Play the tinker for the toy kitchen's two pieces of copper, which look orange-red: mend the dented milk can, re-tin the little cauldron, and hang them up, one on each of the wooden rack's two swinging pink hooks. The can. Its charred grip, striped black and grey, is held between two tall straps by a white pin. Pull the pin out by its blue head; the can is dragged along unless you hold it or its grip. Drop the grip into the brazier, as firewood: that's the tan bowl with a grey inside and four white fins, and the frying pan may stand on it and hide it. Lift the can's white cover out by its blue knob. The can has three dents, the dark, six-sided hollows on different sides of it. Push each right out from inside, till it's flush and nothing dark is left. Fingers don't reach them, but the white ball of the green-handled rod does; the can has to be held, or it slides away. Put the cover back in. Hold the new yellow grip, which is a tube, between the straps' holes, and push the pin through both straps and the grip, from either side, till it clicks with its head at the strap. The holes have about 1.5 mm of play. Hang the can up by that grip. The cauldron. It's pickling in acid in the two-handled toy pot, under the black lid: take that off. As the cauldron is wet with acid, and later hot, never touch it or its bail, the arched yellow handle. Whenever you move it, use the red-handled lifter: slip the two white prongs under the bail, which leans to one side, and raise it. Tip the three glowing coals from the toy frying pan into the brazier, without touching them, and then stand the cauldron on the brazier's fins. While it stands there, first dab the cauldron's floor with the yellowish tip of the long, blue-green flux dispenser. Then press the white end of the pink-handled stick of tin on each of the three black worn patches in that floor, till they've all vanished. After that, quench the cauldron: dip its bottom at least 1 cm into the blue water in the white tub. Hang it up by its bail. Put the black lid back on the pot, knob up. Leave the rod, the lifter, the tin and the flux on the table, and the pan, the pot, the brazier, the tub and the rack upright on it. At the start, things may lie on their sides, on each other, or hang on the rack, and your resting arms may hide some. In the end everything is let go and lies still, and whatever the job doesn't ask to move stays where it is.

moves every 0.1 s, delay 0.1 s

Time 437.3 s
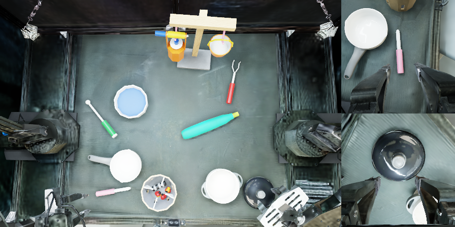C585 R581696203499600506574496567051 L432687196558581511519500402036

R503499496
R501499496
R502499496
R502499496
R501499497
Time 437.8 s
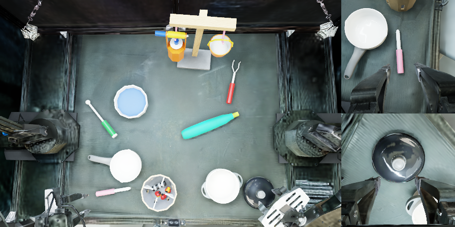C585 R582696203499600506574497567051 L432687196558581511519500402036

R501499498
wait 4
R499511499
R499520499
R501523501
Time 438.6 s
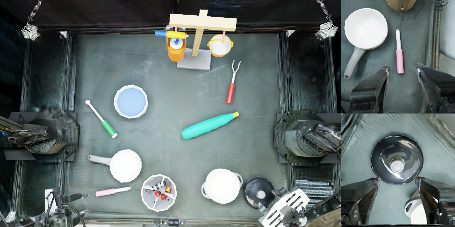C585 R582697202498600504574498568051 L432687196558581511519500402036

R501522502
R501519503
R501517502
R502515503
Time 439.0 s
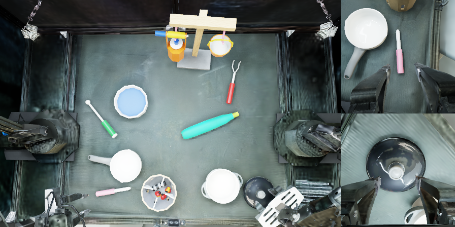C585 R581704201498600504574498568051 L432687196558581511519500402036

R501513503
R502512503
R502512503
R501511503
